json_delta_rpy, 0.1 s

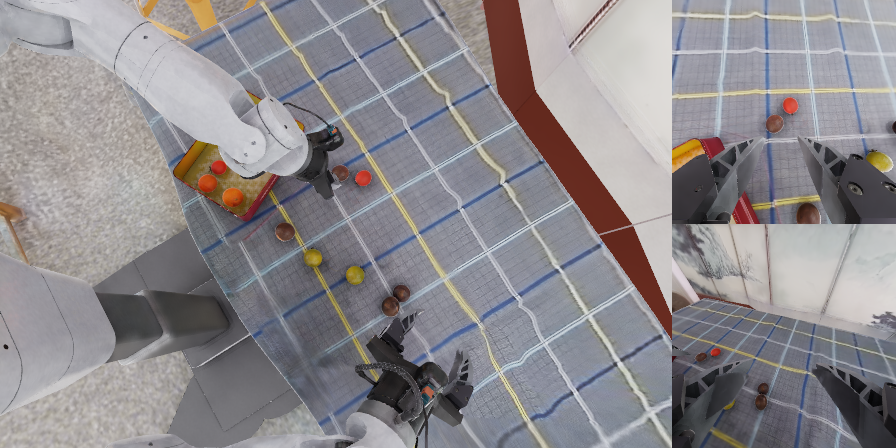R 465 -296 246, 80 24 -56, 28 -96 0, 79. L 484 48 93, 38 -8 -92, -6 -100 6, 42. Camera 360 -189 878, 10 17 -98, 86 -51 0

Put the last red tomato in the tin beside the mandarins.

{"left": {"position": {"x": 5.2, "y": -4.3, "z": -1.8}, "rotation": {"roll": 0.0, "pitch": -0.4, "yaw": -0.8}, "grip": 0.54}}
